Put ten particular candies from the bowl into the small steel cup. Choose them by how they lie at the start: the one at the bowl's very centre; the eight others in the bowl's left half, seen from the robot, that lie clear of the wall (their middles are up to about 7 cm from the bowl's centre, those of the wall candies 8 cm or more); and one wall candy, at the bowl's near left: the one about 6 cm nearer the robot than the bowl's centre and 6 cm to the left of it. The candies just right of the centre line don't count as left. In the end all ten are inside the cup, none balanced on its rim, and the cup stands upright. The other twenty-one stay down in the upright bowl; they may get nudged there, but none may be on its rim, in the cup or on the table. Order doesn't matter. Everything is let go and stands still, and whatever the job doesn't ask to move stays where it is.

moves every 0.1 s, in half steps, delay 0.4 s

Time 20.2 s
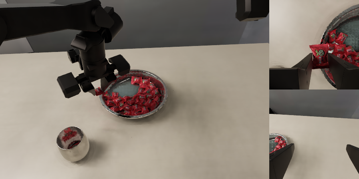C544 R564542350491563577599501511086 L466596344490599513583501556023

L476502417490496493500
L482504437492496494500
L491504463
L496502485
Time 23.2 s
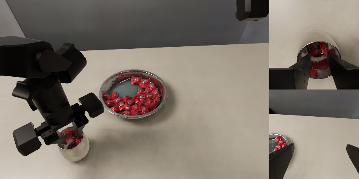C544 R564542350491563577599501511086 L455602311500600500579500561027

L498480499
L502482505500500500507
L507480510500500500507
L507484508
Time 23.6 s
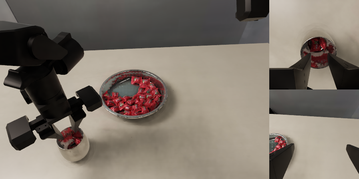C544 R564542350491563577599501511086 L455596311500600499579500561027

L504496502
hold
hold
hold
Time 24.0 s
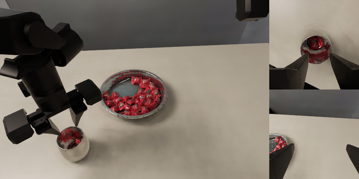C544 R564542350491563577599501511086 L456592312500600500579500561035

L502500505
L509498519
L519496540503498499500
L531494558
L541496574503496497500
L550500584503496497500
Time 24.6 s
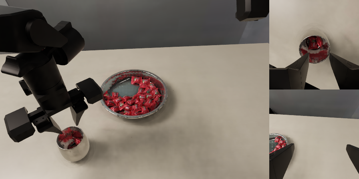C544 R564542350491563577599501511086 L456592313500600499579500561034

L554506588505496498500
L559514588505496498500
L561524587505494498500
L563530584504494495500
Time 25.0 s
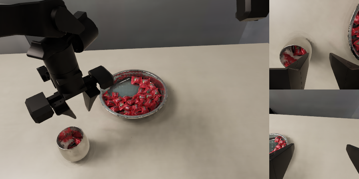C544 R564542350491563577599501511086 L463592325501600501578499562034

L561534574503496497500
L554534564503496497500
L547536552503496497500
L540532542
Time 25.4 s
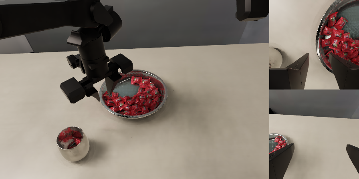C544 R564542350491563577599501511086 L475596342502600504576495565034

L528526530503498499500
L517516516
L506506505
hold
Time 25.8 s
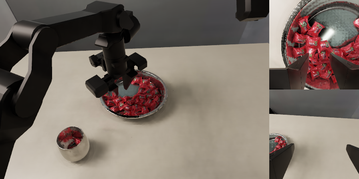C544 R564542350491563577599501511086 L485604354504600506575493566034

hold
hold
hold
L500512504
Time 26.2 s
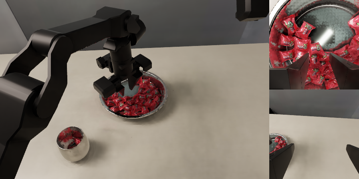C544 R564542350491563577599501511086 L488607357504600507574492567034

L499524506
L498528505
L500530504
L504526506
L505526504
L503520503
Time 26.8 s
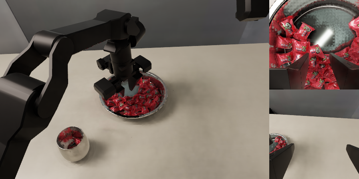C544 R564542350491563577599501511086 L488610358504600507574492567034

L501508503500500500495
L500500500500500500495
L498500499500500500492
L500502500500500500492
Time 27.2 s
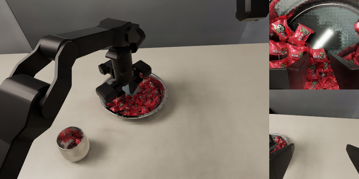C544 R564542350491563577599501511086 L488615359504600507574492567034

L500500500500500500492
L502500501500500500492
L500500500500500500495
L500500500500500500492
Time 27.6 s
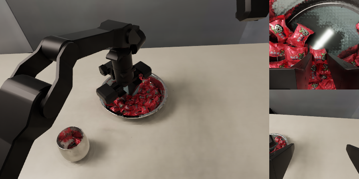C544 R564542350491563577599501511086 L488616359504600507574492567023

L498502499500500500495
L500500500500500500495
L499486497500500500506
L498476495
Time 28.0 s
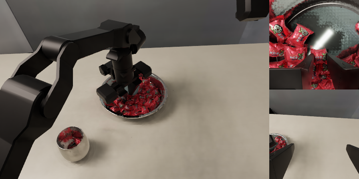C544 R564542350491563577599501511086 L489616359504600507574492567019

L496470494
L497474497
L495476496
L494478493
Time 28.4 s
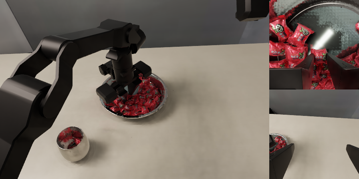C544 R564542350491563577599501511086 L488615359504600507574492567018

L492480490
L490480489
L493490492
L499496497
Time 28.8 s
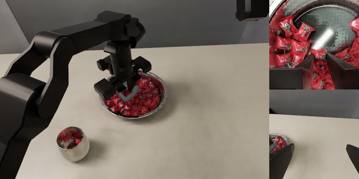C544 R564542350491563577599501511086 L488609358504600507574492567018

hold
hold
hold
L497498497
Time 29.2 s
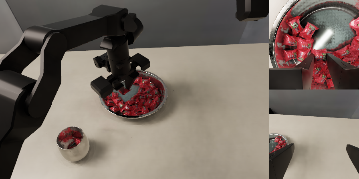C544 R564542350491563577599501511086 L487606356504600508574492567018

L486488487500502500500
L475478473499506502500
L464468457497510503500
L454464442496512505500
L446462429497512503500
L440466420496514505500
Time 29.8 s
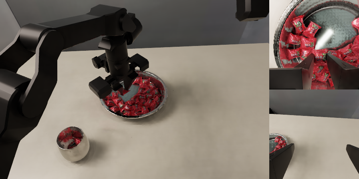C544 R564542350491563577599501511086 L485605354504600507574492566018

L438472410496514505500
L436480403496514505500
L439488402495514502500
L446494407495514502500
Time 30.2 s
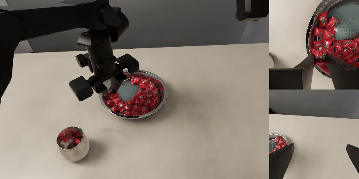C544 R564542350491563577599501511086 L476597342502600505580495560018

L451500414497512503500
L461504425497512503500
L471508443497508501500
L484506467
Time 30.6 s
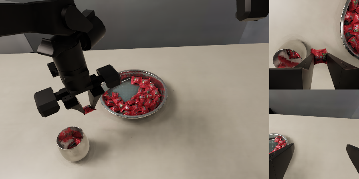C544 R564542350491563577599501511086 L463592323501600501585499552018

L494502489
hold
hold
hold
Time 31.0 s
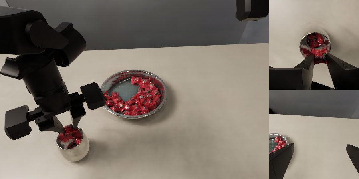C544 R564542350491563577599501511086 L456592310500600499589500546018

hold
L500512500
L500524500
L501532498
L501532498
L500530500
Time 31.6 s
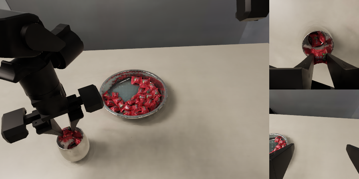C544 R564542350491563577599501511086 L456592309500600499589500546018

L500528500
L503526499
L501514498499502502514
L500506500499502502509
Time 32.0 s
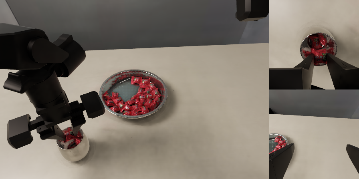C544 R564542350491563577599501511086 L456598309500600500589500546018

hold
L500500500500500500495
hold
hold
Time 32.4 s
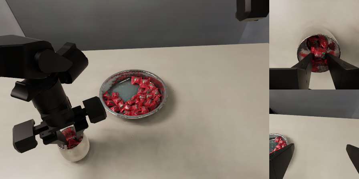C544 R564542350491563577599501511086 L456602309500600499589500546027

hold
hold
hold
L500488500
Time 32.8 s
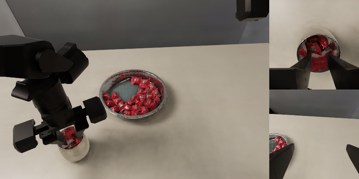C544 R564542350491563577599501511086 L456602309500600499589500546025

L500476500
L500468500
L500470500
L500470500
L500482500
L502484505500500500508
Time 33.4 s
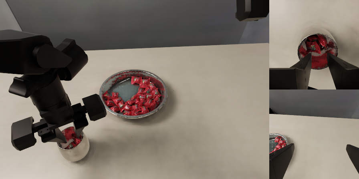C544 R564542350491563577599501511086 L456599309500600499589500546025

L506480511500500500508
L506486507
L502496501
hold
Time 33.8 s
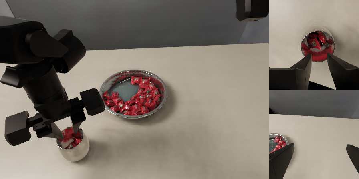C544 R564542350491563577599501511086 L456594309500600499589500546028

hold
hold
L502498505
L511496520
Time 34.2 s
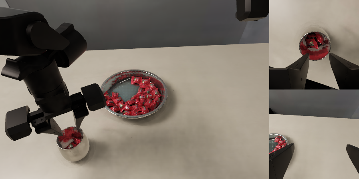C544 R564542350491563577599501511086 L457592310500600499589500546033

L519494541
L529494562503502499500
L536498576504504500500
L544504586504504502500
L548512592504506502500
L550520593
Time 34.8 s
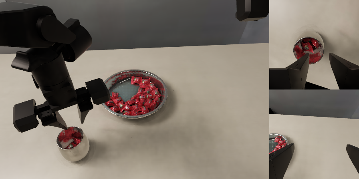C544 R564542350491563577599501511086 L460592316500600499589501545033

L552526589502506501500
L550534582502504501500
L547538572504504502500
L541538560
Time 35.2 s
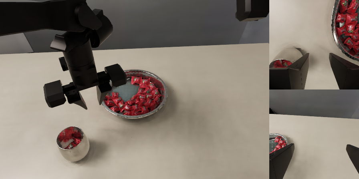C544 R564542350491563577599501511086 L468594333499600501590500543033

L531534547502504501500
L524528533
L515518520
L507506510
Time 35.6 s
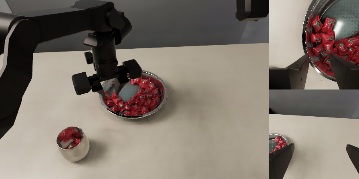C544 R564542350491563577599501511086 L478602348498600502592501540033

hold
hold
hold
hold
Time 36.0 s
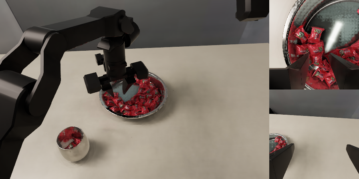C544 R564542350491563577599501511086 L482608354498600502592501539033

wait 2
L500512500
L499526502
L497528503
L498528504
L501526503
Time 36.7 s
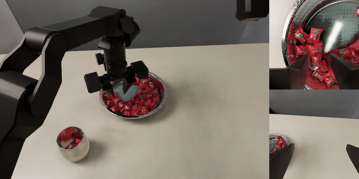C544 R564542350491563577599501511086 L482608354498600503592501539033

L503526503
L501518503
L500510500500500500495
L501504498500500500495
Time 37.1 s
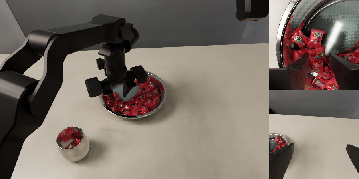C544 R564542350491563577599501511086 L481613355498600503592501539033

L500500500500500500492
L499498502500500500492
L499498502500500500492
L500500500500500500492
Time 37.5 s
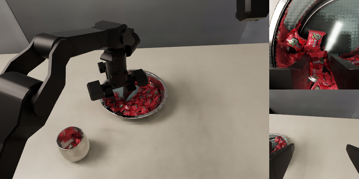C544 R564542350491563577599501511086 L482616355498600503592501538028

L498500499500500500495
L501502498500500500492
L500500500500500500495
L499498502500500500495
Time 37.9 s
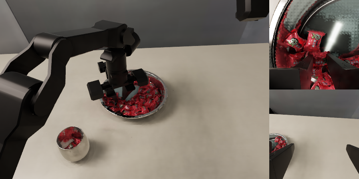C544 R564542350491563577599501511086 L482616355498600503592501538020

L498488499500500500506
L499478497
L499470497
L499472497
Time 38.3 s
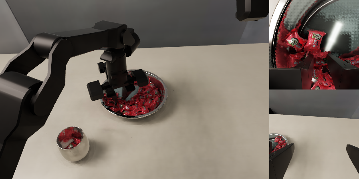C544 R564542350491563577599501511086 L482616355498600503592501538019

L497476497
L495476496
L493478490
L492480488
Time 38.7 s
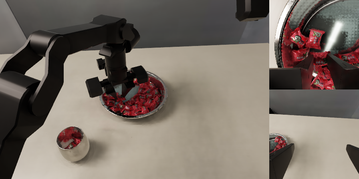C544 R564542350491563577599501511086 L482612355498600503592501539019

L495490491
L499496497
hold
hold
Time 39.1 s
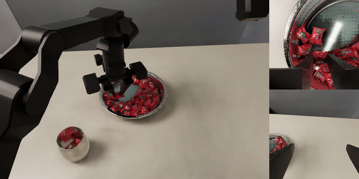C544 R564542350491563577599501511086 L481607354498600503592501539019

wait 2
L495496496
L485486484500496500500
L470472469498490499500
L458464452498484499500
L448460437499482497500
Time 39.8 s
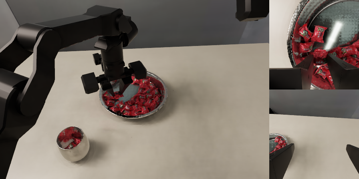C544 R564542350491563577599501511086 L480606353498600503592501539019

L442460421497480497500
L439466413496478498500
L439476406496476498500
L443484404496478498500
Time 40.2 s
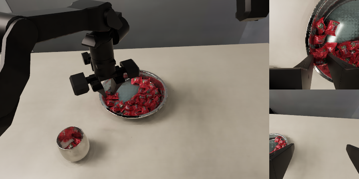C544 R564542350491563577599501511086 L474600346498600502589501545019

L450494407497480497500
L458498419499484497500
L469504438498488499500
L482504463500492500500
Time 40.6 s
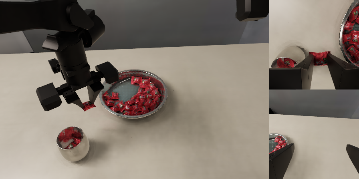C544 R564542350491563577599501511086 L462593328499600500581501558019

L494502484
hold
hold
hold
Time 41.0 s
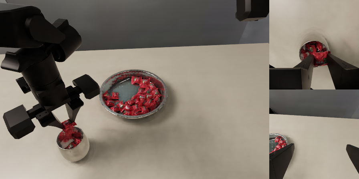C544 R564542350491563577599501511086 L454592314500600499575501566019

hold
L500512500
L500524500
L500530500
L500532500
L500528500
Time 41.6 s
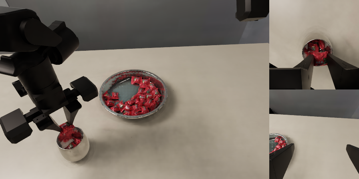C544 R564542350491563577599501511086 L453593312500600499574500567019

L500526500
L502522501
L499514502500500500514
L500504500500500500508
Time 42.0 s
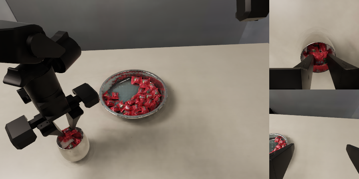C544 R564542350491563577599501511086 L453598312500600499574500567019

hold
L500500500500500500495
hold
hold
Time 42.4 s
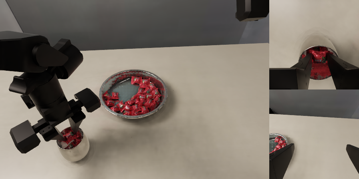C544 R564542350491563577599501511086 L454602312500600500574500567028

hold
hold
hold
L498488499
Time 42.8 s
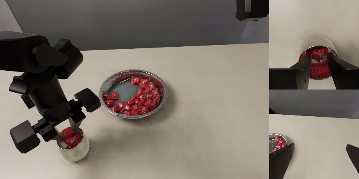C544 R564542350491563577599501511086 L453602312500600499574500567026

L498476499
L500470500
L500470500
L500472500
L504474506500500500508
L508476510500500500508
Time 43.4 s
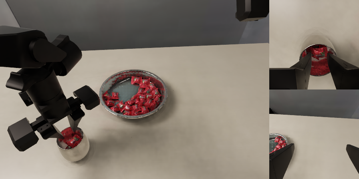C544 R564542350491563577599501511086 L453599312500600500574500567026

L507486508
L503494503
L500500500
hold
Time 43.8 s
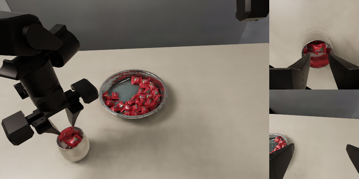C544 R564542350491563577599501511086 L454593313500600499574500567033

hold
L501500503
L506498511500508500500
L514496522500518500500
L520496533500530500500
L527496543502538501500
L532498550503544499500
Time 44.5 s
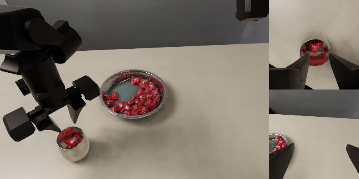C544 R564542350491563577599501511086 L455592314500600499574501567033

L537500554503550499500
L542502557502556501500
L547506561502560501500
L549510562504562502500
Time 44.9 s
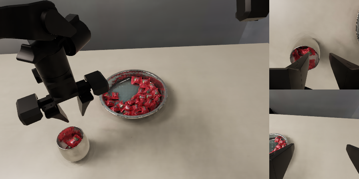C544 R564542350491563577599501511086 L459592321500600500587500549033

L550516560504562502500
L553520557504564502500
L553524553502564501500
L550526549504560502500
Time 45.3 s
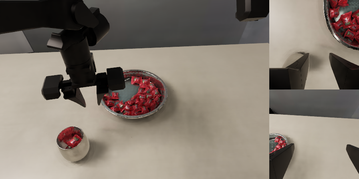C544 R564542350491563577599501511086 L468593333501600500599499512033

L549528542504558502500
L544528538504554502500
L539526531502548501500
L533524524502540501500
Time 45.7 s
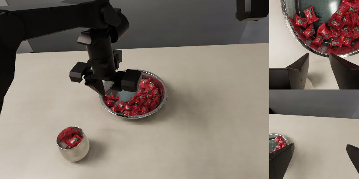C544 R564542350491563577599501511086 L478598344502600501595499468033

L527522519502532501500
L520516514502524501500
L512510508502516501500
L505504504
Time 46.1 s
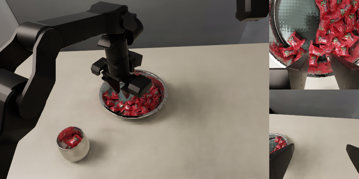C544 R564542350491563577599501511086 L486604351503600502578499437033

hold
hold
hold
hold
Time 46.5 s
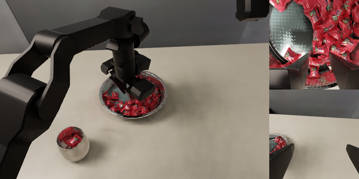C544 R564542350491563577599501511086 L490607353503600502567499426033

L500512500
L502524501
L505528498
L502526501
L498526504
L498528505
